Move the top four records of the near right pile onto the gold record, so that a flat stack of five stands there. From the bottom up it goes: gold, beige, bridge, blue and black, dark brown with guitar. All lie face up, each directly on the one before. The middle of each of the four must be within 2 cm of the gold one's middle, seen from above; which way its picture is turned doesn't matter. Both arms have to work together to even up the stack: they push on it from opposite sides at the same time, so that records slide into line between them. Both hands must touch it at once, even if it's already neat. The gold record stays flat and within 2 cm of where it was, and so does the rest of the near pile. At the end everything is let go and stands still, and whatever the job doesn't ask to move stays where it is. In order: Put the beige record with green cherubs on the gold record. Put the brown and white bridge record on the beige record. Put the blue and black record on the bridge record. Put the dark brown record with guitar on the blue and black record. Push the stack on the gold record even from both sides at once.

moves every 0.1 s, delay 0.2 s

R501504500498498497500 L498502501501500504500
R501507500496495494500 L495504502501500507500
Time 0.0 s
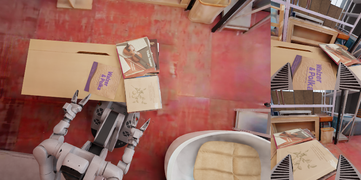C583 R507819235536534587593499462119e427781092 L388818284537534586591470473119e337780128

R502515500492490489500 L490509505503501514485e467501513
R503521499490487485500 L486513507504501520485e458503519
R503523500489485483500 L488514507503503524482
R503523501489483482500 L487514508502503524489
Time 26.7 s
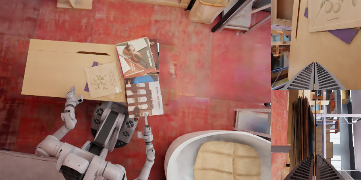C583 R516856238491501600499400501004e484802104 L352851300483564575514577438000e313805182

R499493499
R502497501
R503496501
R503496501
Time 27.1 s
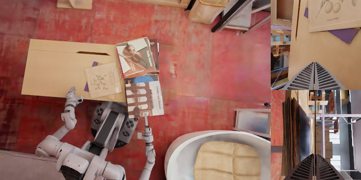C583 R515851237490501600499400501004e484799100 L352851300483564575514577438000e313805182

R503496501
R503497501
R502498501
R502499501
hold
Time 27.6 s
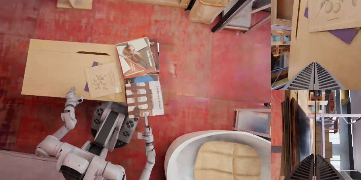C583 R515850237490500600499400500004e483799100 L352851300483564575514577438000e313805182

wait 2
R494498504
R486496507
R469493514500498501496
R455492520
R447491524500498501496
R446491524501498500496
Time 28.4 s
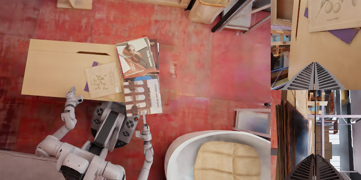C583 R506847243489501599499400501004e480800099 L352851300483564575514577438000e313805182

R447493525501498500496
R448493527500498500496
R448494527500498500496
R449495527501498501496
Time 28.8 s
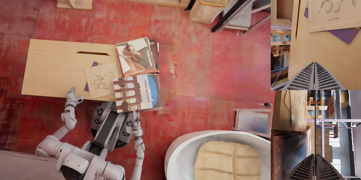C583 R484845254486502599499400501004e472802100 L352851300483564575514577438000e313805182

R450498528501498501496
R450500528501498500496
R450501528500498500496
R450502528500498500496
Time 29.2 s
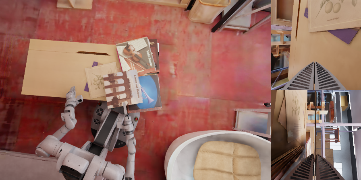C583 R462846264483502598499400501004e463807105 L352851300483564575514577438000e313805182

R450503528
R450505528500498500496
R453509527499498500496e483511525
R455513526499498500496
